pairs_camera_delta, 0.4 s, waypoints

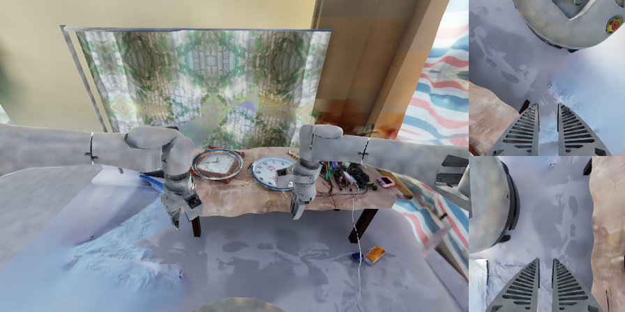R 232 222 732, -1 84 55, 0 -55 84, 25. L -177 229 655, -11 76 64, -74 36 -57, 36. Base. Camera 674, 1 -84 -55

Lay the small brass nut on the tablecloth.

R: position x=+0 y=+0 z=+0 grip=+1 | L: position x=+0 y=+0 z=+0 grip=+2 | base forward=+20 left=+0 turn_left=+0.0
